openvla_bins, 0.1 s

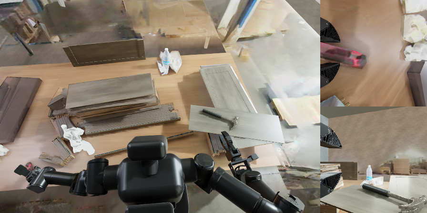R 390 176 1082, -27 -80 54, 2 56 83, 45. L -909 467 1237, -67 7 74, 45 -75 48, 39. Camera 1289, -2 -55 -83

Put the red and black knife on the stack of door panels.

128 128 128 128 128 128 109 128 128 128 128 128 128 0
